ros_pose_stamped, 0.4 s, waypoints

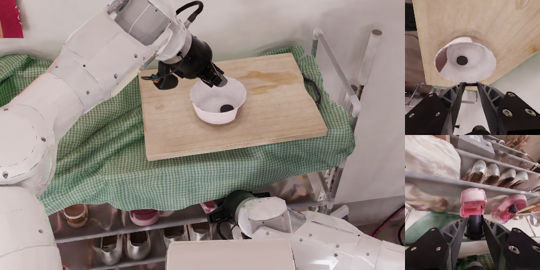R 510 -23 128, 72 30 -63, -38 93 1, 28. L 615 -10 405, 33 -52 -79, 84 55 -1, 29. Camera -159 28 1083, 67 0 -74, -1 -100 -1
right_pose: {position: {x: 0.5100, y: -0.0229, z: 0.1281}, orientation: {x: -0.171, y: 0.886, z: 0.087, w: 0.422}}
right_gripper: {position: 0.0280}
left_pose: {position: {x: 0.6154, y: -0.0104, z: 0.4046}, orientation: {x: 0.448, y: 0.833, z: -0.157, w: 0.283}}
left_gripper: {position: 0.0286}

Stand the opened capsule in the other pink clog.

right_pose: {position: {x: 0.5191, y: -0.0228, z: 0.1200}, orientation: {x: -0.157, y: 0.889, z: 0.081, w: 0.422}}
right_gripper: {position: 0.0005}
left_pose: {position: {x: 0.6157, y: -0.0098, z: 0.4038}, orientation: {x: 0.449, y: 0.834, z: -0.154, w: 0.282}}
left_gripper: {position: 0.0000}
